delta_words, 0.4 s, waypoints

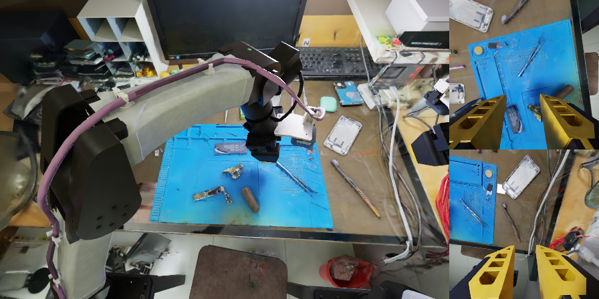R 369 369 193, -3 97 24, 99 0 11, 27. L 98 442 254, 35 93 -7, -24 2 -97, 46. Camera 552, -4 87 49, 100 4 0

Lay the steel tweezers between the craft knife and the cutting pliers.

R right 0 open 1 L right 81 down 26 near 62 tipaway 1 cw 33 tipright 5 open 1
